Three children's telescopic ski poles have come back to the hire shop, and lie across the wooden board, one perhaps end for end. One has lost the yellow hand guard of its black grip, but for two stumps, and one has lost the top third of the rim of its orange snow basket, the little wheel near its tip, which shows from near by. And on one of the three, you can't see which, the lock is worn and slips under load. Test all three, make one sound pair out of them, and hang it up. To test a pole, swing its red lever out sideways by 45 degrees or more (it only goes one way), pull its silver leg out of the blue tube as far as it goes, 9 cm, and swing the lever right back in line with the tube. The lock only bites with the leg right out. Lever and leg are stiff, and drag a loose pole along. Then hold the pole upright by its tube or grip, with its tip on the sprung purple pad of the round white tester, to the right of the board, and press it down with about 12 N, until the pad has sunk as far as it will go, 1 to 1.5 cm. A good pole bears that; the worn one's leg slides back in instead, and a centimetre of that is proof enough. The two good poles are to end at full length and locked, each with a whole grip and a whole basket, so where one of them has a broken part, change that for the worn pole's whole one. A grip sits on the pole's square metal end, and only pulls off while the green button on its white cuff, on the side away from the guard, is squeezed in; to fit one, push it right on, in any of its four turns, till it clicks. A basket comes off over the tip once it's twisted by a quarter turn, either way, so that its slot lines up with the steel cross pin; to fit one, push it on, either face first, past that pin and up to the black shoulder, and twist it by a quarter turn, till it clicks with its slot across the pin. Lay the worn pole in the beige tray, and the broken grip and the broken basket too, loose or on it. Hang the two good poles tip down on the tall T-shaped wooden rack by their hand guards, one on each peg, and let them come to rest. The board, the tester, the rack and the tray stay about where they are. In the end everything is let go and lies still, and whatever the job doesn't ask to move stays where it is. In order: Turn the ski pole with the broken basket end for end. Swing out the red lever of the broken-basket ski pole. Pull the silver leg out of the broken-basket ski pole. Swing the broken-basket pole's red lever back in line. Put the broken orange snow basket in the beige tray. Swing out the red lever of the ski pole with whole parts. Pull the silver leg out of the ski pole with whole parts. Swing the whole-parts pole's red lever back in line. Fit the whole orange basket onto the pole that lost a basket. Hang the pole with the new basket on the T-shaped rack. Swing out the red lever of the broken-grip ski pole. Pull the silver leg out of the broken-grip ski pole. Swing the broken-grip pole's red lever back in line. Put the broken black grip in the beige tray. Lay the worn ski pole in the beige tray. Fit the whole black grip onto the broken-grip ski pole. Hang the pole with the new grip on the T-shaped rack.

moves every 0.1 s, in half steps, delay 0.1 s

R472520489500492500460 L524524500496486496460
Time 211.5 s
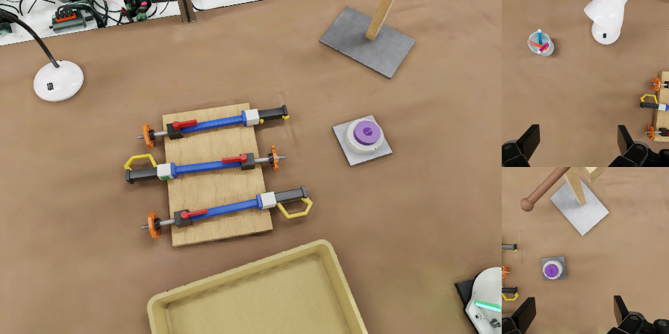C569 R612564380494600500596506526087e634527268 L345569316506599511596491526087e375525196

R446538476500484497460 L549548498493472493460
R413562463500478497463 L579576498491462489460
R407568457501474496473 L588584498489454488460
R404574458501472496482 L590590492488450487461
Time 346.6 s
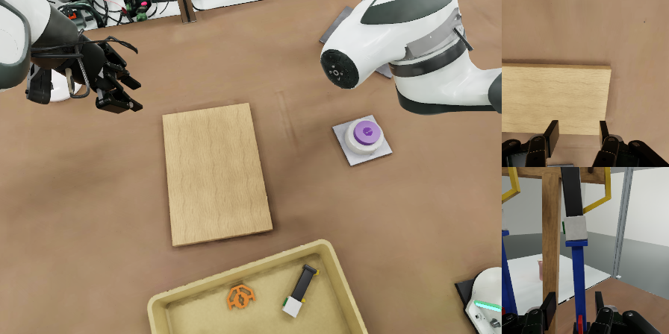C569 R584608397558512580581489443048e610532268 L440644344537593508479500598050e391540229

R486500474
R494502486
R498502496
hold
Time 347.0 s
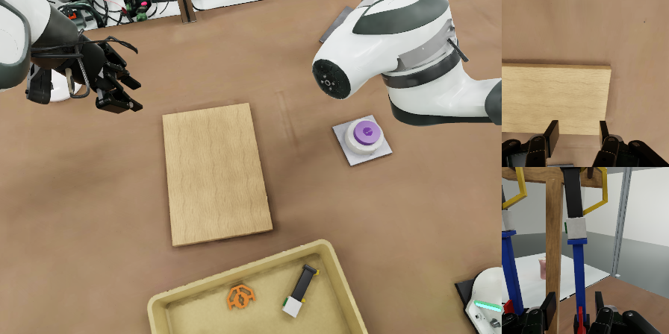C569 R581607393559512580581489442048e610532266 L440644344537593508479500598050e391540229

hold
hold
hold
hold
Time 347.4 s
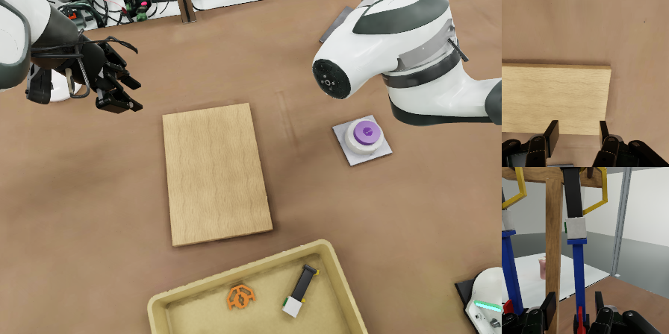C569 R582607393559512580581489442048e610532266 L440644344537593508479500598050e391540229

hold
hold
hold
hold
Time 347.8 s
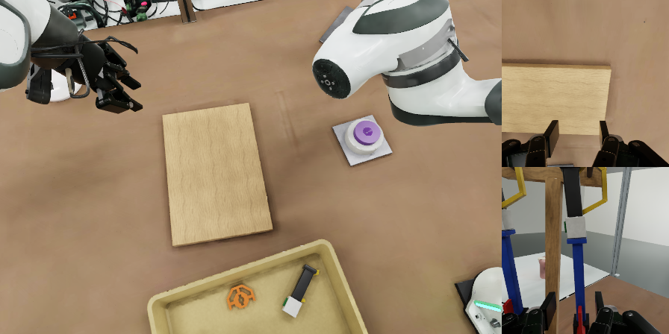C569 R582607393559512580581489442048e610532266 L440644344537593508479500598050e391540229

hold
hold
hold
hold
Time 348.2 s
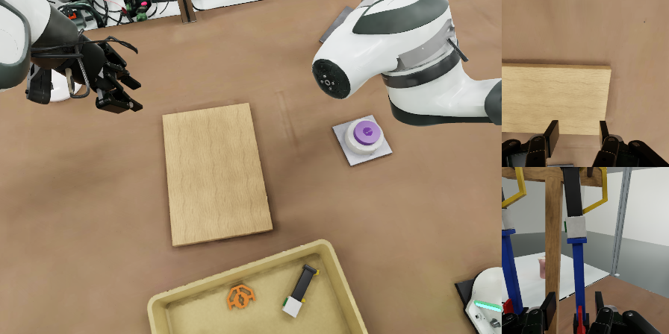C569 R582607393559512580581489442048e610532266 L440644344537593508479500598050e391540229

done
